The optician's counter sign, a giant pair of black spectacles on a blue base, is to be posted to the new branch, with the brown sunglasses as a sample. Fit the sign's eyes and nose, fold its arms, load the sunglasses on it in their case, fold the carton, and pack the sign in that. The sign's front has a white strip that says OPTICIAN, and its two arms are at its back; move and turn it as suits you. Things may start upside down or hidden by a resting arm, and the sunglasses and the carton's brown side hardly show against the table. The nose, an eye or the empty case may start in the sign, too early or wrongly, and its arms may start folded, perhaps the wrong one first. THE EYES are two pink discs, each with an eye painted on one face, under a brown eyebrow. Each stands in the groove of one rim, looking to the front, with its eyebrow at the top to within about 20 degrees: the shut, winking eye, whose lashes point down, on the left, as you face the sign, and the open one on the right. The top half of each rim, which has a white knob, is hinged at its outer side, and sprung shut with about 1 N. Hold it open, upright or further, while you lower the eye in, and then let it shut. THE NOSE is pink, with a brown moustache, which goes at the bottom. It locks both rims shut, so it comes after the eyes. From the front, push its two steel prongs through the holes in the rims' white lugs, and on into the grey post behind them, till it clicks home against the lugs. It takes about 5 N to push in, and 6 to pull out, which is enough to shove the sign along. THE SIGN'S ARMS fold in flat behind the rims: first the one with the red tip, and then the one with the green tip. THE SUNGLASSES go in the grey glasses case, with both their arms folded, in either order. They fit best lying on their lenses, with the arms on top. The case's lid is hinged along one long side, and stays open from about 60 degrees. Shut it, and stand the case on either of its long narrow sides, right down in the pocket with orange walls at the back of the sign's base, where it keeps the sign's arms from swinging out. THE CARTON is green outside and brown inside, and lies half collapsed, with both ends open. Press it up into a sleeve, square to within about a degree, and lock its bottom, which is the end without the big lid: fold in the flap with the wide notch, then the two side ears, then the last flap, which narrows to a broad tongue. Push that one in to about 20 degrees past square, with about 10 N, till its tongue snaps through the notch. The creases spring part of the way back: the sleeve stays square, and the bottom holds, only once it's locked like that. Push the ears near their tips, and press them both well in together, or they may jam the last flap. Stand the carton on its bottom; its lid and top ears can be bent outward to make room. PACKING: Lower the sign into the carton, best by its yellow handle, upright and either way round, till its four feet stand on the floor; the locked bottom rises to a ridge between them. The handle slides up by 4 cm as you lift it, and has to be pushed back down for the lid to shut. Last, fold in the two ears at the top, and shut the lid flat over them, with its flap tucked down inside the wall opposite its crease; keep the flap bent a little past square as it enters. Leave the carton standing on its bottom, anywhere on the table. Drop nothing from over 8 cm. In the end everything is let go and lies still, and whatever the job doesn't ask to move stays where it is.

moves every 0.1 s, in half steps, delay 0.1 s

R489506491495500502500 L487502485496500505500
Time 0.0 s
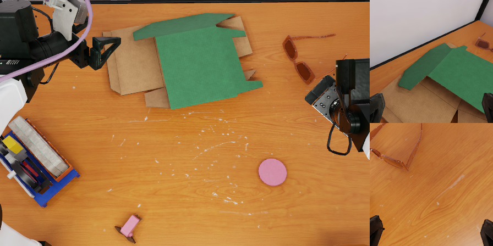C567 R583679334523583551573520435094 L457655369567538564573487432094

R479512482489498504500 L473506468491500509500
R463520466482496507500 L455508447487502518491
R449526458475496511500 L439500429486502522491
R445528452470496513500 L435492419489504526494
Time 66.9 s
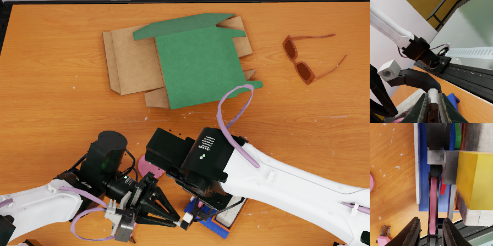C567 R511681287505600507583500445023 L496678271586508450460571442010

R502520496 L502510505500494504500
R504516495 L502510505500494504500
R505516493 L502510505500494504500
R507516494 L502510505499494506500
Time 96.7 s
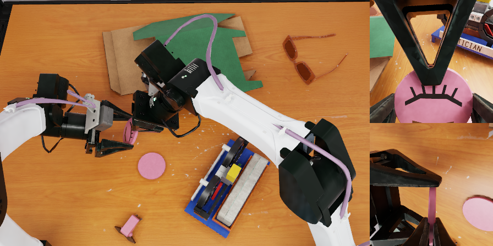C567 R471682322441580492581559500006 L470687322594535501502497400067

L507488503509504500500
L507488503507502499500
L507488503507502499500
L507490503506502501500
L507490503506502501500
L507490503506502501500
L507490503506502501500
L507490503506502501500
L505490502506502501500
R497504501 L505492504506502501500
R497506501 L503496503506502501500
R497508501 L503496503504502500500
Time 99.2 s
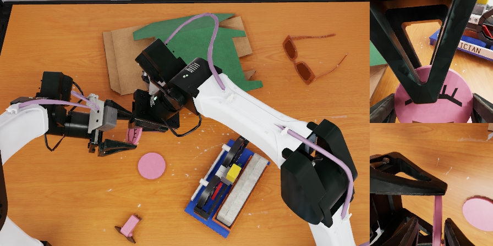C567 R471682323441580493580559501027 L473685321594535499499500400067

R498508499 L486504507
R498508499 L489504504
R498508499 L490504502
R503500499 L489506504
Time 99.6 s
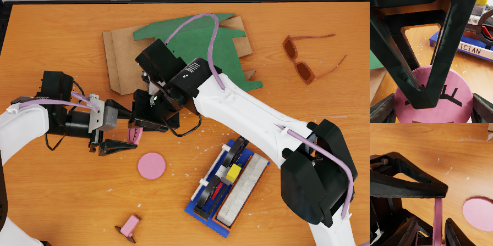C567 R471682323441580493580559501028 L473685321594535499499502400067

R509492500 L489506504
R522476501498500499506 L490506502
R534460502498500499506 L490506502496496500500
R535452500498500499506 L490506502496496500500
R531446499 L490506502496496500500
R516452494 L489506504496496500500
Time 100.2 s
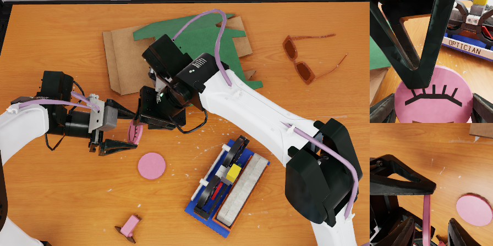C567 R476680324442581493582558498034 L473685321594535499499502400067

R508462492 L490506502496496500500
R501472492 L490506502496496500500
R501474494 L490506502496496500500
R500474496 L490506502496496500500
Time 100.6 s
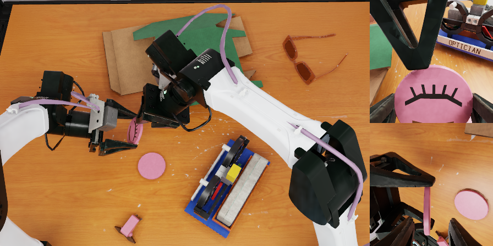C567 R477678324443582493582557498034 L473685321594535499499502400067

R500474496500496504500 L490506502496496500500
R499474497502496505500 L492506503
R499474497502496505500 L496506500
R497474497 L498506499
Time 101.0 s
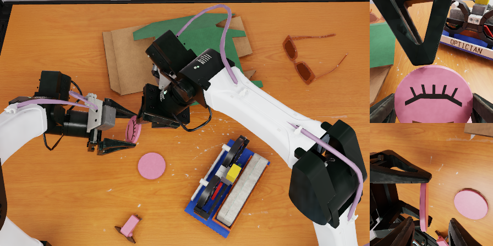C567 R477678324443582493582557499034 L472685322594535501500502400067

R497474497 L499506497
R497474497 L499506497
R497474497 L499506497
R499474497 L499506497
R499474497 L499506497
R499478497 L499506497
R499484497 L499504497
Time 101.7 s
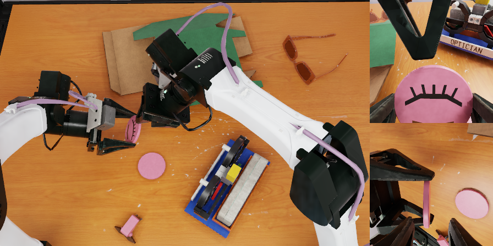C567 R477677324442581493582558500034 L472685322594535501500502400067

R499488497 L499504497
R499488497 L499504497
R499488497 L499504497
R499488497 L501504498
R498488499 L502504496
R498488499 L502504496
R499488497 L502504496
R499490497 L502504496
R499490497 L502504496
R499490497 L502504496
R499490497 L501504498
R498492495504496495500 L501504498
R497494492509492491500 L501504498
R494496489520486480500 L501504498
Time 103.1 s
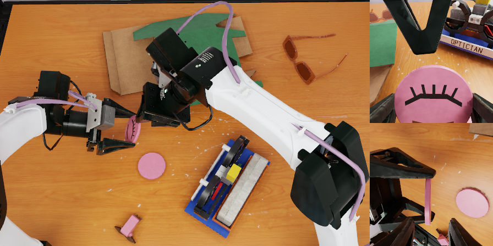C567 R477675324442581493581558501034 L472685322594535501500502400067

R493508486526480470500 L501504498
R490520478531476459500 L501504498
R493534477532476453500 L501504498
R500554480532476448500 L501504498
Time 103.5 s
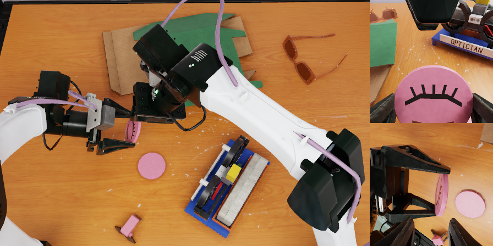C567 R475669322448586501584551516034 L472685322594535501500502400067

R509568484531478444500
R510564487531478444500
R509556491535478446500
R506550492537478446500
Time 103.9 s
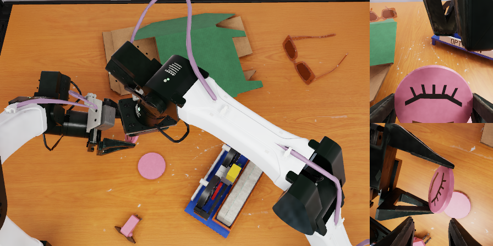C567 R473672318464593510589530534034 L472685322594535501500501400067

R511548496526486457500
R512544503516492468500
R514542508508498477500
R510538511504500482500
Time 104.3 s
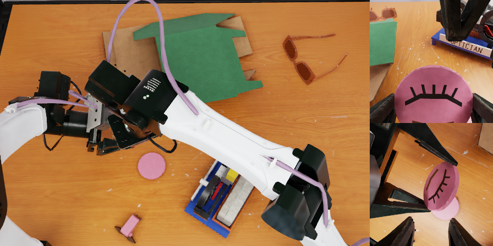C567 R473673316476595519589513544034 L472685322594535501500501400067

R509538510502502486500
R508538508502502486500
R506538507501502487500
R506538507499502487500
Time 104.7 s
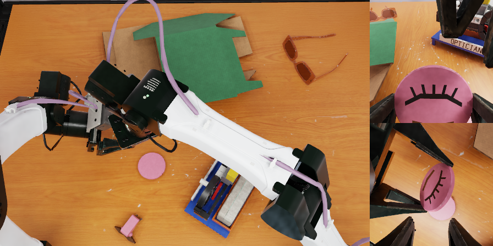C567 R473673316477595520589512545034 L472685322594535501500501400067

R506538507499502487500
R506538507499502487500
R504540506499502487500
R504540506501502487500
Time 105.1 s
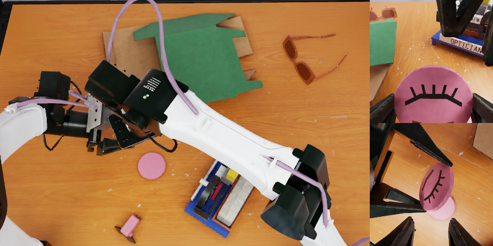C567 R474673316478595521589511544034 L472685322594535501500501400067

R504540506501502487500
R524528504505498485509 L497502507495494502500
R546518501508496482509 L494502515491488505500
R571504498512492477500 L489504524485482509500
R585478496519488478500 L485504533484476512500
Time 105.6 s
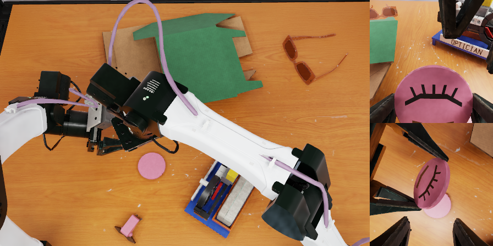C567 R475675316480596520589509545043 L472685322594535501502498400067

R583456500523486482500 L482504540485472515500
R576464507529482478500 L478506549482466521500
R563482515532480473500 L472504558481460522500
R532514523535476465500 L470500563480456526500
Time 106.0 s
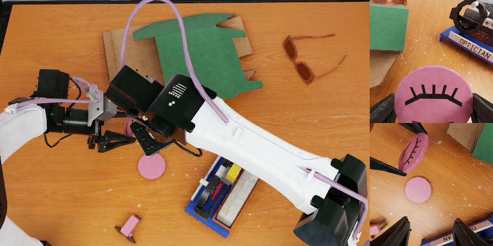C567 R486668313484595526585500552043 L471687325592538505511485402067

R505532528539474462500 L467496569482452527500
R482542531541470461500 L468492573482450527500
R469548530544468460500 L467486579483450528500
R465556535545468459500 L467482584485450528500
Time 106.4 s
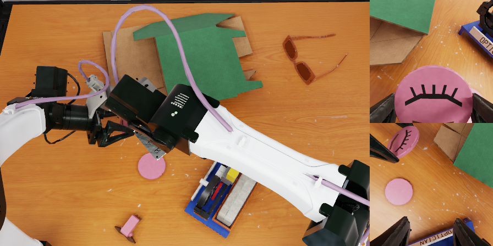C567 R489666316491591541576479562043 L467690331585550514533468411067

R466564537544470456500 L467480584485452528500
R465566539544472456500 L467484575483450528500
R463560538545472457500 L469490565479450528500
R464558537546472459500 L473500551474450528500
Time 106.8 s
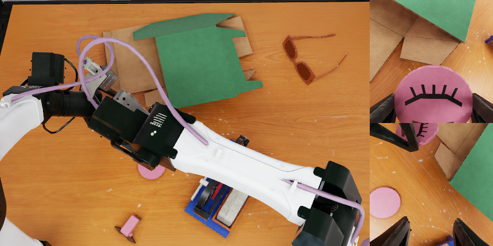C567 R484671319496583556560458568043 L464689340575561524554463424067

R462556536546472459500 L473502545473450527500
R462554536546470459500 L473504541473450527500
R458552536546470459500 L471506535473450527500
R459552534548472460500 L470506533472450529500
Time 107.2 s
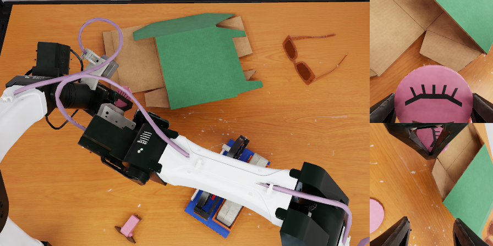C567 R479676323497572570542438566043 L462690344564572527571459443067

R458550532548472460500 L471504531474450530500
R458550530548472460500 L470504528474450530500
R457548529547472462500 L471504526474450530500
R457546529549472463500 L469502526474450530500
